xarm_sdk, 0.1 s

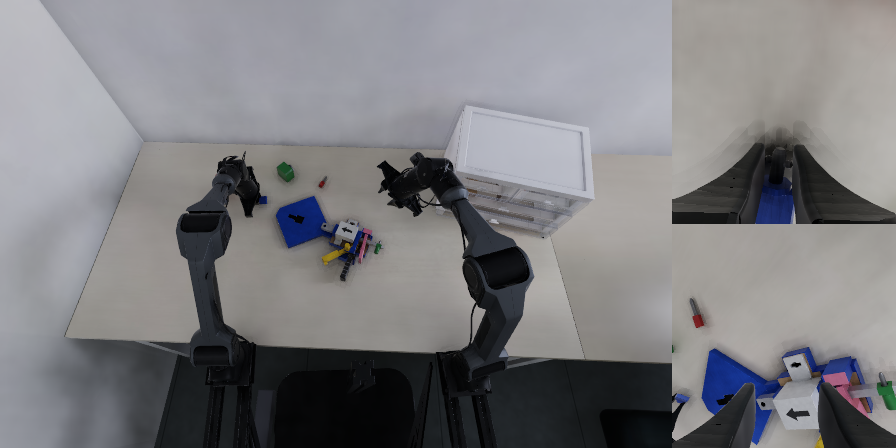R 419 -103 179, 27 34 -90, -66 -62 -43, 34. L 493 309 16, 19 -3 -98, 98 9 18, 15. Camera -93 13 992, 46 2 -89, 3 -100 -1
right.set_servo_cartesian([418.5, -102.9, 178.8, -154.5, 3.5, -45.4])
right.set_gripper_position(294)
left.set_servo_cartesian([493.3, 309.3, 16.0, 169.5, 2.8, 94.7])
left.set_gripper_position(126)

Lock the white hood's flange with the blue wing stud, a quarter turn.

right.set_servo_cartesian([418.5, -102.9, 178.8, -154.5, 3.4, -45.4])
right.set_gripper_position(293)
left.set_servo_cartesian([493.5, 309.6, 23.0, 169.5, 2.8, 94.7])
left.set_gripper_position(0)
